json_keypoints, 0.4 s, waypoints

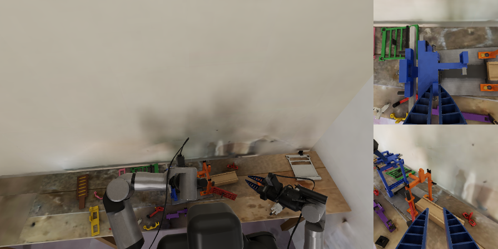R 327 -283 269, 67 66 -32, 70 -71 0, 22. L 386 77 234, 48 18 -86, 11 -98 -15, 8. Camera -65 41 1203, 65 -4 -76, -9 -100 -3
{"right": {"points": [246.5, -362.8, 307.9, 312.8, -268.2, 269.2, 342.1, -298.0, 269.2]}, "left": {"points": [328.8, 55.4, 337.5, 387.9, 63.2, 232.4, 384.9, 90.7, 236.5]}}

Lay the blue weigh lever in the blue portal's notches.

{"right": {"points": [246.5, -363.0, 308.0, 313.0, -268.7, 269.3, 341.8, -298.0, 269.2]}, "left": {"points": [328.0, 58.3, 331.1, 386.8, 70.2, 226.6, 384.7, 89.9, 229.6]}}
